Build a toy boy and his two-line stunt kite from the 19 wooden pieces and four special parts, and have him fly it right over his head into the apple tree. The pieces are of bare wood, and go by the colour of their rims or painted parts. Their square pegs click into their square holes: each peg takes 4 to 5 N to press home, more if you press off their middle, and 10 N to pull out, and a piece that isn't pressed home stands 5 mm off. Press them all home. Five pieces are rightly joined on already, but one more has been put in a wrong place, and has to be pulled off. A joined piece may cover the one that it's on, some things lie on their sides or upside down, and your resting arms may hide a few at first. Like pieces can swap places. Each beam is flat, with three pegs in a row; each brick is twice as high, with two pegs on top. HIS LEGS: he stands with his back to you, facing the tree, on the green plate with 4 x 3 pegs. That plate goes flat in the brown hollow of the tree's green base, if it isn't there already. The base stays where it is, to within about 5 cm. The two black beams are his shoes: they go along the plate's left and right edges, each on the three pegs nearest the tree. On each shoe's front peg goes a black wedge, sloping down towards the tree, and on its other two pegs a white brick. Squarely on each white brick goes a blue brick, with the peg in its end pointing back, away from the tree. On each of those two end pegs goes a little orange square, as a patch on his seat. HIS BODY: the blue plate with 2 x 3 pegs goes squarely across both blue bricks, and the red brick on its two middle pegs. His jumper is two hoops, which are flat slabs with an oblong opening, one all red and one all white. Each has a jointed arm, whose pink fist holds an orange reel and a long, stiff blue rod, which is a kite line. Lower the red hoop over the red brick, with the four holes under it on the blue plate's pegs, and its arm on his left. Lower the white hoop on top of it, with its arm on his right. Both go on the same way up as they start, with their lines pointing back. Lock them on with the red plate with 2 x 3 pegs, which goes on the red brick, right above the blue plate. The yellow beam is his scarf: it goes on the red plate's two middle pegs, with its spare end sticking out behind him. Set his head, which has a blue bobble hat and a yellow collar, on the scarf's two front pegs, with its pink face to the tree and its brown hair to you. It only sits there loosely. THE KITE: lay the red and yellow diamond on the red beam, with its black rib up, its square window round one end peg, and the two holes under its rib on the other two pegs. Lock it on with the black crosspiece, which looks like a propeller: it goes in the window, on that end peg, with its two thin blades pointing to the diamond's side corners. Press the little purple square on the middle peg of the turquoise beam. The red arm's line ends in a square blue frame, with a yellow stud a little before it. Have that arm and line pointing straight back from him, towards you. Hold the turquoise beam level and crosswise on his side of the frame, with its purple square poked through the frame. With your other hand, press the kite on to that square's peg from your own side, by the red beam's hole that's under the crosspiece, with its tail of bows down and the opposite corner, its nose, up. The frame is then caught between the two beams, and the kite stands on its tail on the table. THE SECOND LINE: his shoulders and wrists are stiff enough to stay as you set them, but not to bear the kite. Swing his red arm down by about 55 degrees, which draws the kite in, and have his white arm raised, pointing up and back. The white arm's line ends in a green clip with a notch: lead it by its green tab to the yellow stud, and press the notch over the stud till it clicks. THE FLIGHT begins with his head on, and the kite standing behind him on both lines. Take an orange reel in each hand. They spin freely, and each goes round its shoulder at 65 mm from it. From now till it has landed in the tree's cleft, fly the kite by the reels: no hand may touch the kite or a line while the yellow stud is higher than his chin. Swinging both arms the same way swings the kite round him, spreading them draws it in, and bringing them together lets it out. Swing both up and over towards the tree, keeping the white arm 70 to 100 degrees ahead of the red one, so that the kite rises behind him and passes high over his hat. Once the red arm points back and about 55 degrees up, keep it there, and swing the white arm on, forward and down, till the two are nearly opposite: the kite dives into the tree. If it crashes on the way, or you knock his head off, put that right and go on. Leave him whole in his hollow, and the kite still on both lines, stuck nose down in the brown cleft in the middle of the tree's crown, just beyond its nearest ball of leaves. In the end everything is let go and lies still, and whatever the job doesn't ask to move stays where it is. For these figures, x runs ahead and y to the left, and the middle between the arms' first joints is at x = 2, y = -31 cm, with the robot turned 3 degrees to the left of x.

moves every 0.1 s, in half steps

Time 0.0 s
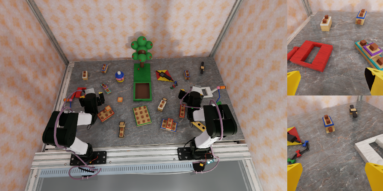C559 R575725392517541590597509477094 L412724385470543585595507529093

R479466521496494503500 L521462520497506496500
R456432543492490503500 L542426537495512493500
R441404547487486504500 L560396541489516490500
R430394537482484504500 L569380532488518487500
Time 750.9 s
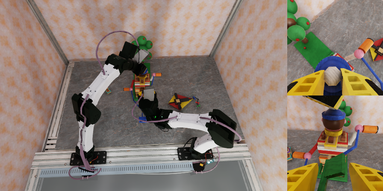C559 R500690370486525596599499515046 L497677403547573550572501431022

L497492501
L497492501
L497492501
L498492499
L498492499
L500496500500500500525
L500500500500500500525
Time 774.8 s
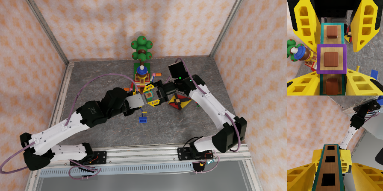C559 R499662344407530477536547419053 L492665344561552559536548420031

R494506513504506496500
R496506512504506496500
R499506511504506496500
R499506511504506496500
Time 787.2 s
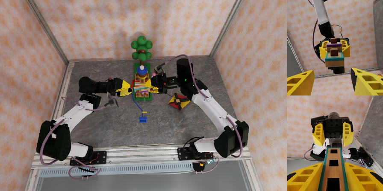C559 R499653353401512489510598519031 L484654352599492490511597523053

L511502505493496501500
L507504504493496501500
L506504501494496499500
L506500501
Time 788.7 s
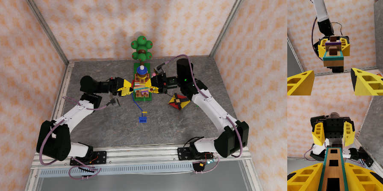C559 R499653353401512489510598519031 L485654353599491492510597521053

L499504497
L509502496
L517502493
L523500494499502502500
L522498495
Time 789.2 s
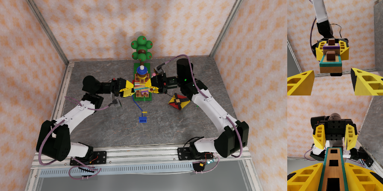C559 R499653353401512489510598519031 L488655352599491491510598519053

L521492497
L521490499
L518490500
L515490501
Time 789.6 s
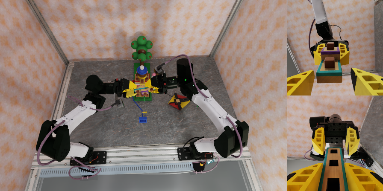C559 R499653353401512489510598519031 L491655351599492491510598518053

L515490501
L515490501
L511490501
L505492503
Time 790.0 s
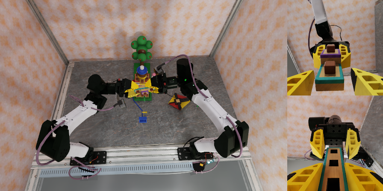C559 R499653353401512489510598519031 L493655351599492491510598519053

L503492504
L501492503
L502492501
L502492501
L502492501
L502492501
L502492501
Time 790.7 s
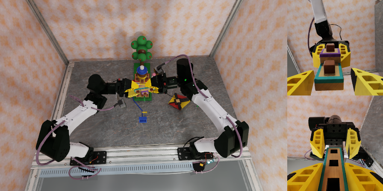C559 R499653353401512489510598519031 L493655351599492492509598519053

L502492501
L500494500
hold
hold
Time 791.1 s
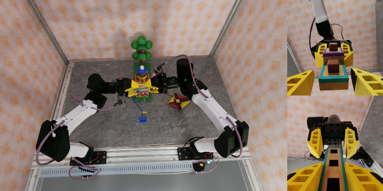C559 R499653353401512489510598519031 L493653351599492492510597520053

hold
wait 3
L501502498499500502460
L501502498499500502460
L501502498500500500466
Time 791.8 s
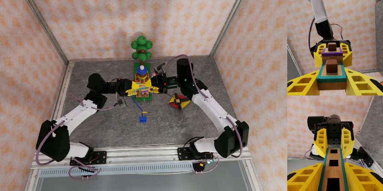C559 R499653353401512489510598520031 L493654351599492492509597520031

L500500500500500500470
L501500498500500500470
L501500498500500500470
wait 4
R499500502498500499518
R499500502498500499518
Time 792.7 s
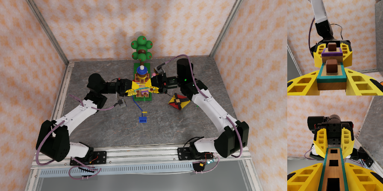C559 R499653353401512489510598520040 L493654351599492492509598520031

R499500502498500499515
hold
hold
hold
R514498503
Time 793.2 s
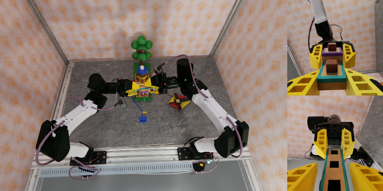C559 R499653353401512489510598519047 L494654351599492491509598519031

R527496504
R538492504
R541486498
R538484492504496502500
